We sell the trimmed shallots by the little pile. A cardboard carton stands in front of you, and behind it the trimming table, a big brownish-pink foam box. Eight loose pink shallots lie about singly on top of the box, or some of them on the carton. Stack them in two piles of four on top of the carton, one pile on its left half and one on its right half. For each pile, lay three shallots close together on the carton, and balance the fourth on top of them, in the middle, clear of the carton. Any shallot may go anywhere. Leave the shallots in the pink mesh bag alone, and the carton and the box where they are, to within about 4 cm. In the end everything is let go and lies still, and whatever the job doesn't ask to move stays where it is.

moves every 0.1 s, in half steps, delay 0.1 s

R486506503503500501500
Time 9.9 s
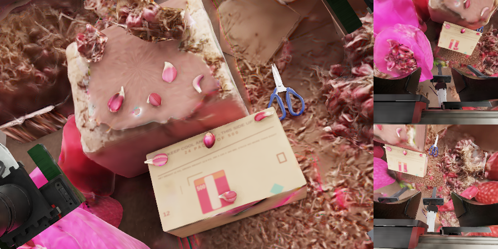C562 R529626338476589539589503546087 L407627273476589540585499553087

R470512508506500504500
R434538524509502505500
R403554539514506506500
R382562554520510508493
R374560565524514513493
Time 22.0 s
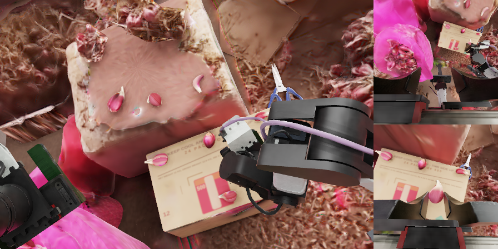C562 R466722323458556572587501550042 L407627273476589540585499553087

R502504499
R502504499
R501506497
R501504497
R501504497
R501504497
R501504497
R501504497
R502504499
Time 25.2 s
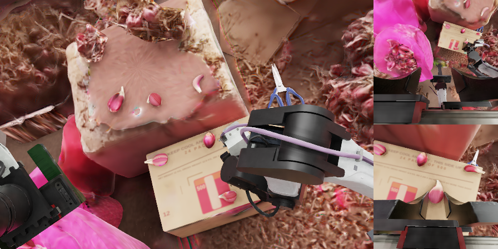C562 R464733323457557570586502551042 L407627273476589540585499553087

R511506504
R507502501
R506502499
R506502499
hold
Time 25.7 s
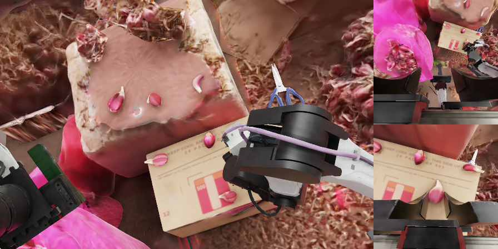C562 R465734323458557571586501551042 L407627273476589540585499553087

hold
hold
hold
R500500500500500500514
R500500500500500500509
R500500500500500500506
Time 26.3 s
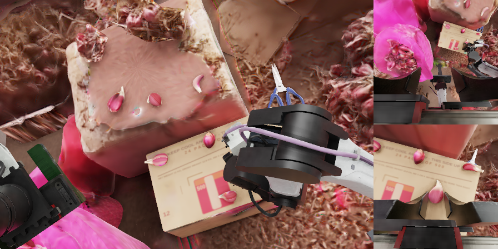C562 R465734323458557570586501551052 L407627273476589540585499553087

hold
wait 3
R490468503502500504500
R483436506504500509500
R483400506503500510500
R479368508503498510500
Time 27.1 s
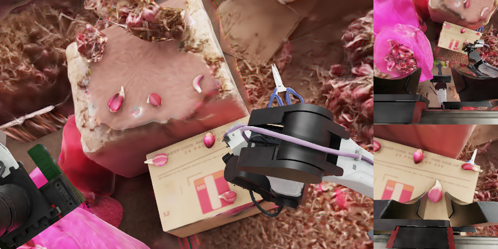C562 R465730323457556571586502551051 L407627273476589540585499553087

R489376519502484504500
R509408527498470496500
R526452530495458485500
R524474526493448481500
R501468524496440487500
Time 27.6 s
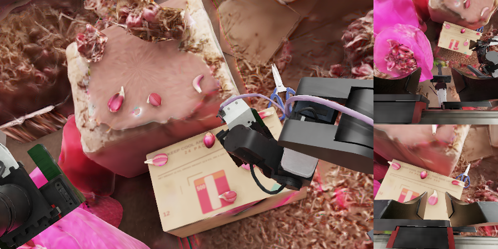C562 R467712332449554566580503560051 L407627273476589540585499553087

R484456526499434494500
R484474521496432493500
R485492519494430492500
R485498519495430494500
R488504517495430494500
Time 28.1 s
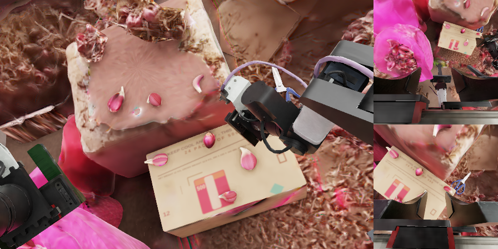C562 R470711342435559547558499581051 L407627273476589540585499553087

R491516513494430492500
R495524509493430490500
R497530508492430493500
R502532508492430493500
R503534505492434493500
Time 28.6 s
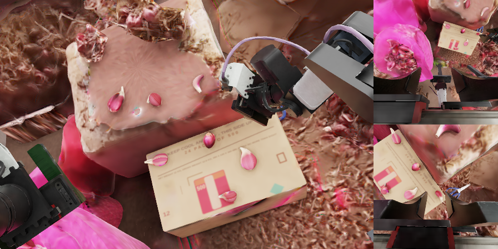C562 R472716352427564524528497596051 L407627273476589540585499553087

R504532500490436494500
R507532479486446494500
R512532461483456493500
R510522453482470495500
R504510458484480499500
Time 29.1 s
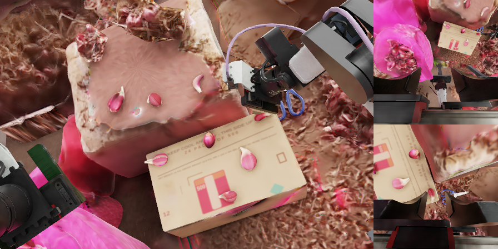C562 R475723354428569504502497600051 L407627273476589540585499553087

R497498472486486503500
R494492478488490504500
R493492481488492504500
R492492484489494505500
R493492486491494504500
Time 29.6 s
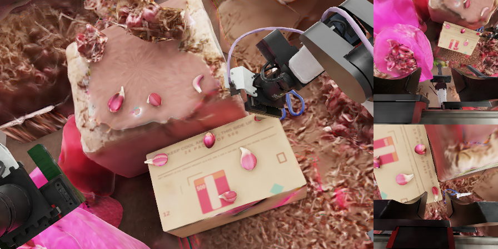C562 R475723352427569499498500600051 L407627273476589540585499553087

R495496489493496504500
R498498492494498501500
hold
hold
hold
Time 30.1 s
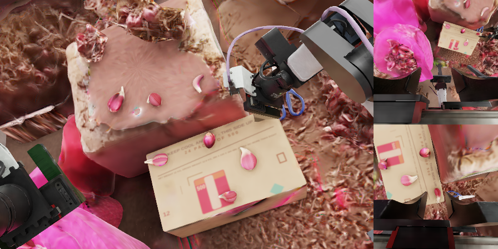C562 R474722350427568495496504600051 L407627273476589540585499553087

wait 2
R495502513504502500500
R490502525506502499500
R491514527507502496500
R497524521506502495500
R505536506504502494500
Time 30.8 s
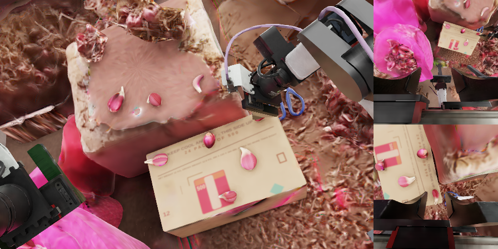C562 R473724353426568495496503600051 L407627273476589540585499553087

R511544499503500492500
R504536504504500496500
R500528513508502498500
R496520520512502501500
R492516524514502502500
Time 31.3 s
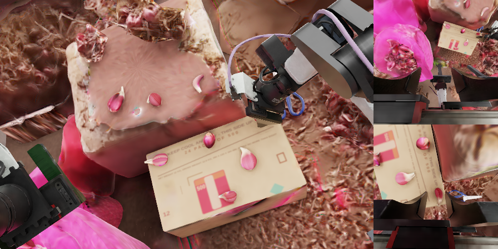C562 R475732350429570492496508600051 L407627273476589540585499553087

R492514524514502502500
R494512523513502503500
R497512517512502501500
R501512511509502500500
R501510511509502500500
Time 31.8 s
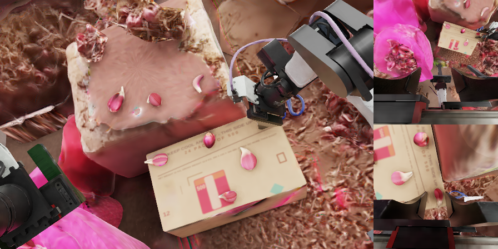C562 R475734350429570492496507600051 L407627273476589540585499553087

R501510511508502498500
R501510511508502498500
R501508511508502498500
R501508511508502498500
R501508511509502500500
R501508511508502498500
R500508509508502498500
R501508506506502499500
R501508506506502499500
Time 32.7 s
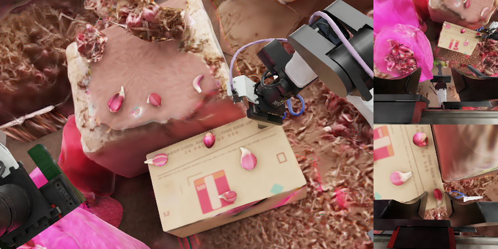C562 R475734350429570493496506600050 L407627273476589540585499553087

R501508506506500499500
R501508506506500499500
R501508506506500499500
R501508506506500499500
R501508506506500499500
R501508506506502499500
R501508506506500499500
R501508506506500499500
R501508506506500499494
R501508506506502499494
R502508504506500499488
R503508501504500498488
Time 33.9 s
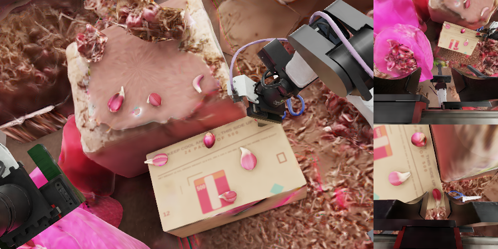C562 R474734351428569495497504600041 L407627273476589540585499553087

R502508499504500498488
R503506492499500498488
R504506489496500497488
R505506487495500498488
R505506488495500498488
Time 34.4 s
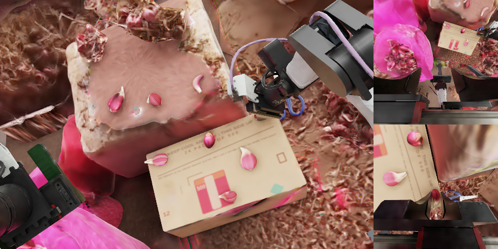C562 R474735353428569497497501600024 L407627273476589540585499553087

R505506488495500498494
R505506488494500496494
R503468496500500500494
R501432506504500503504
R505388488504502503500
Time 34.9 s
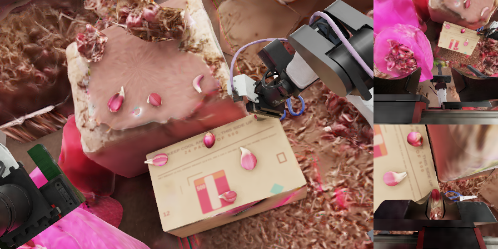C562 R475735353428569498497501600024 L407627273476589540585499553087

R504344476504504504500
R492334444506512508500
R481350416507520510500
R479422385499524507500
R476474389499526507500
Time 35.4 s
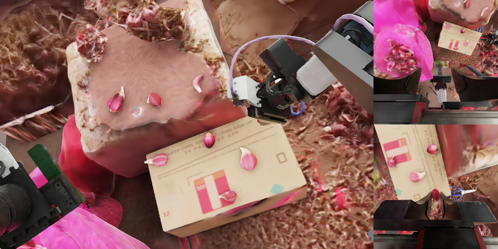C562 R478717335430572500501501600024 L407627273476589540585499553087

R479508421499530507500
R476516447503532510500
R463496485510528515500
R462490499511522517500
R461474517509518518500
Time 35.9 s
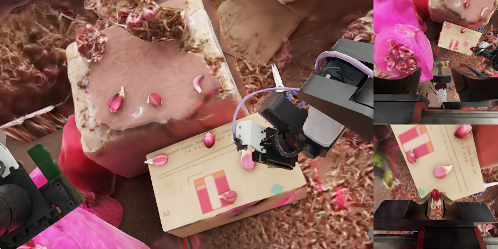C562 R481727316435576504512505599024 L407627273476589540585499553087

R463466525509514518500
R468464525508510516500
R471468519506506513500
R474470515504504512500
R475472512504504512500
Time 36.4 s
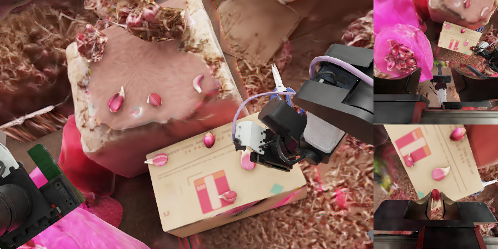C562 R479726317433574509517503599024 L407627273476589540585499553087

R475472512504502512500
R478474511504502509500
R483476511504500507500
R485478510504500507500
R487482511504500504500
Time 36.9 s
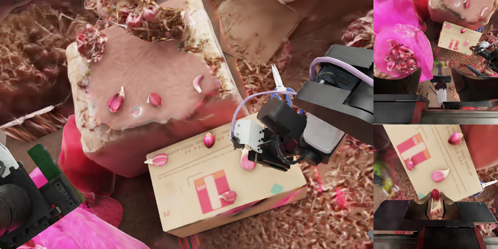C562 R477724318431572510518503598024 L407627273476589540585499553087

R492490506
R496496504
R497498504
hold
hold
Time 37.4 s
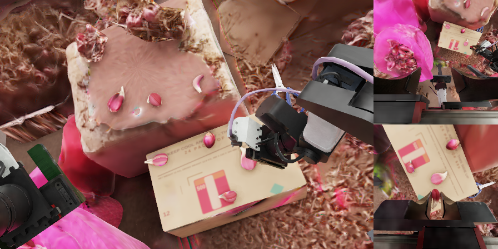C562 R476723319430571511518502598024 L407627273476589540585499553087

hold
R504502498
hold
R493502504501500502500
R483500511
R479506512
R484516508
R500538496
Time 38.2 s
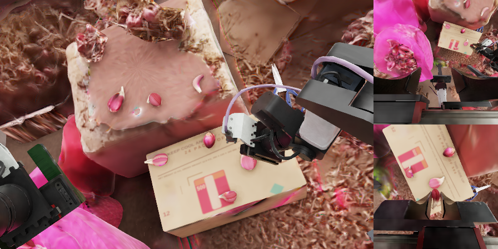C562 R472720322427567513518500598024 L407627273476589540585499553087

R513556487495502494500
R514560488495502494500
R510554493
R506546495
R504542496
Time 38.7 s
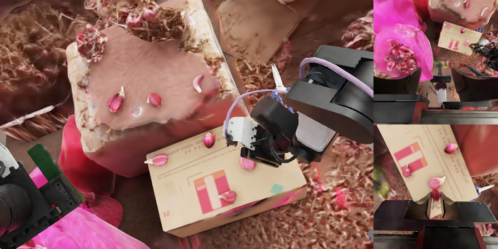C562 R473727321429570512518501598024 L407627273476589540585499553087

R501538497
R499536498
R505536493
R513536487496502496500
R515532486496502496500
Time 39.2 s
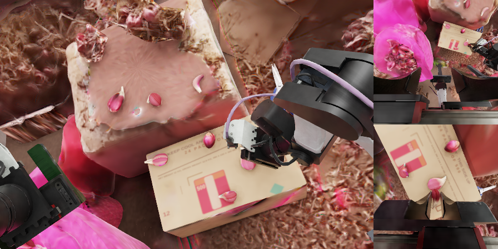C562 R472730321429569513518500598024 L407627273476589540585499553087

R515530486496502496500
R518530487496502496500
R520532486495502494500
R520532486493502495500
R519532484493502495500
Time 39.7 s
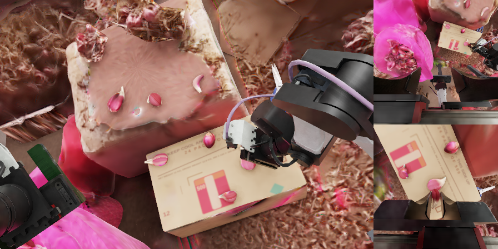C562 R471730322428568513518500598024 L407627273476589540585499553087

R518526487495500494500
R513514489
R506504495
R504502498
R504502498
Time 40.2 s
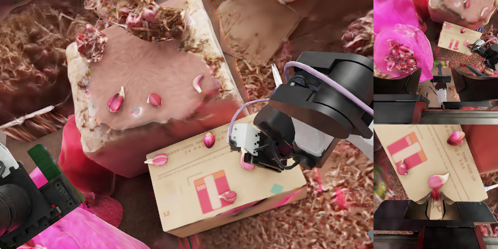C562 R474733320430570512518502598024 L407627273476589540585499553087

hold
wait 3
R502502499500500500514
R500502500500500500509
R500500500500500500506
hold
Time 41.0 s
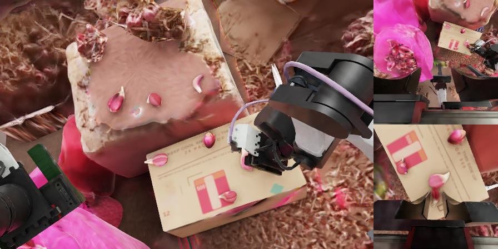C562 R474733320430571512518502598033 L407627273476589540585499553087

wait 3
R492470506502500504500 L507508514503502501500
R486440512504500507500 L513516527504504503500
R486404512506500508500 L523544565504510503491
R488374508505500506500 L527562596506514504491
R525386506500512500500 L531572621512514507488
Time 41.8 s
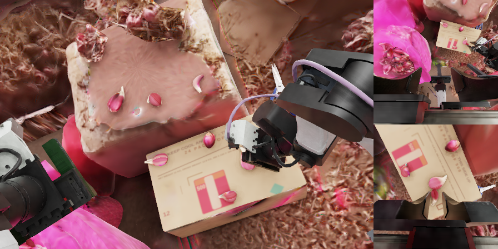C562 R471722322427566515518499598033 L412634280482590540589498546078

R566414503495526489500 L526576634515512508493
R606458499486538480507 L522582645515510508489
R626480507483548475507 L519586651515510508492
R631486513484554477509 L521588650515510508488
R630482514485554478505 L523586651518512509492
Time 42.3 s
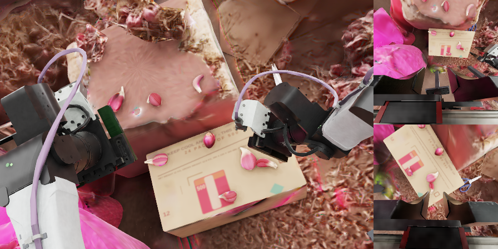C562 R485708324433569527537499593041 L421652304487588545594497533062

R627478513484556481507 L523566660522512509490
R625476514484556481505 L523552669527514509494
R623472515485554483507 L526552670529514508493
R622468516483554484505 L529548673529516508500
R622468513483554484507 L535550670528518506500
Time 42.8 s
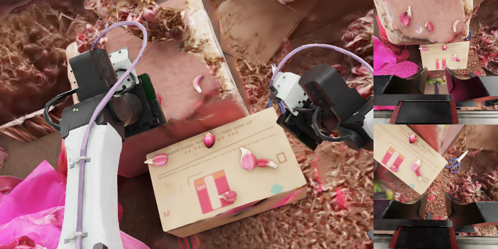C562 R506701330449574544565500576051 L429669331491584553598497521049

R620466512481552485505 L538556668525520506500
R605466510482546486506 L538556658522522505500
R594466509484540490500 L538554650520524504500
R575490485481530489500 L537542629519524502500
R564514466477522489500 L536534609516522501500
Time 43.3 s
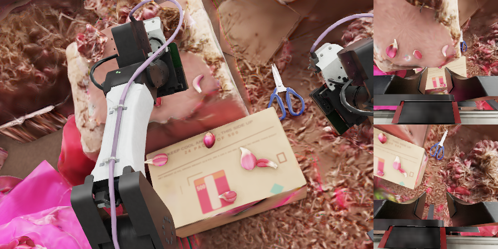C562 R525697333468581549584501554058 L435682359496579561600498509049

R540512467482512491500 L531540567509518500500
R526506476488508493500 L527550540502516499500
R515502481491506495500 L519542520499512498500
R514500484494506496500 L513528518502508499500
R513498487494506496500 L512510519504506500500
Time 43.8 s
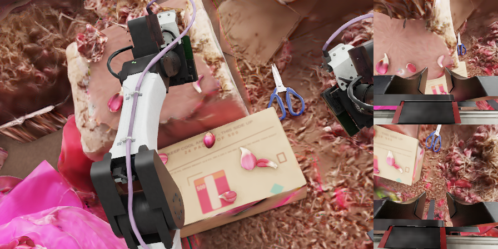C562 R528699330471584545586502552058 L438690365500580560600498503049

R513498487494506496500 L512502519506506499500
R511498490496506497500 L512502519504506500500
R507494496 L512502519504506500500
R503494501 L511504517504506500500
L507508510
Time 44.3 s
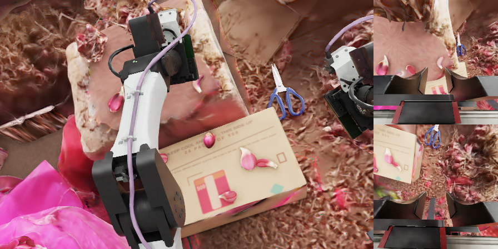C562 R530699329474586544587501549058 L439689367501579562600498502049

L504508503
R499498503 L501504502
R498498505
R497498504
R497498504
R497498504
R497498504
R497498504
R497498504 L501490511504502500500
R497498504 L502482521509504500500
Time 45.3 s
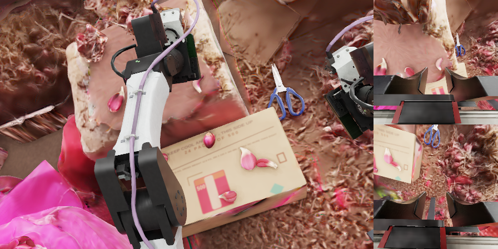C562 R530699328474586544587501549058 L440690368502578562600498500049

R497498504 L505490524509508500500
R499498503 L509500522507512501500
R499498503 L511534504498514501500
R499498503 L512562488491512500500
R499498503 L510564484490510498500
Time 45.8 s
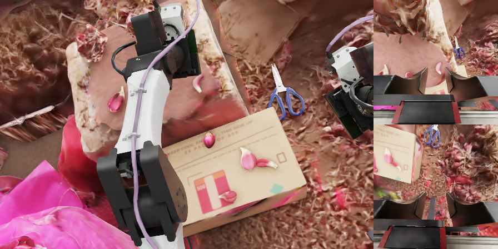C562 R530699328474586544587501549058 L441691372505576565600498494049

R499498503 L507564483490506498500
R499498503 L505558487493504499500
R499498503 L503554487
R499498503 L503548487
R499498503 L503546487
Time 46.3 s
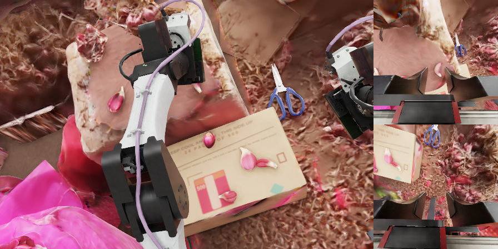C562 R530699328474586544587501549058 L441699371507577563600498492049

L503542487
L503540487
L503536487
L502534486
L504530485493500499500
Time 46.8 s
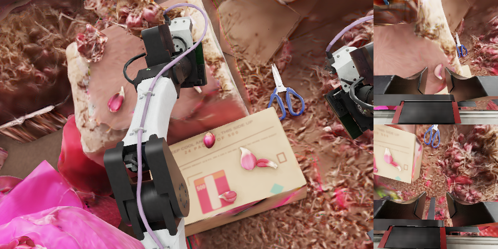C562 R530699328474586544587501549058 L441702372507577564600498492049

L503528483493500499500
L503526483493500499500
L503522483493500499500
L504522485
L503522483
L504522485
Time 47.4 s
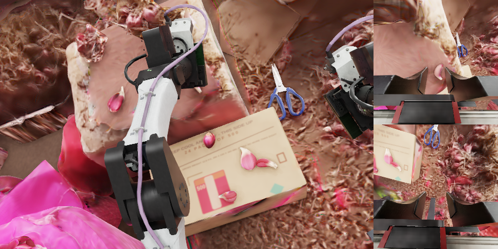C562 R530699329474586544587501549058 L441703371507577563600498492049

L503516487
L502506495
L502506495
L502506495
L500506496
L502506495
